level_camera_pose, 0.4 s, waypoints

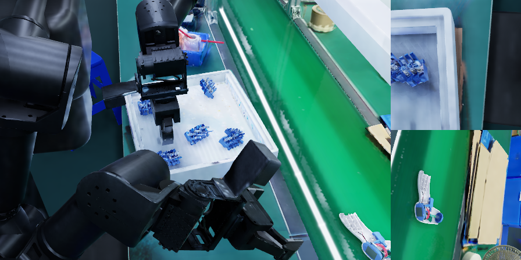R 141 574 410, 77 54 35, 42 -1 -91, 107. L -72 662 704, 0 100 0, -23 0 97, 0. Camera 780, -1 67 74, 100 1 0
R535644353577554535542499409107 L482665426500600500477500597000

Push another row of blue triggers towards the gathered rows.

L483666422500600499476501597000
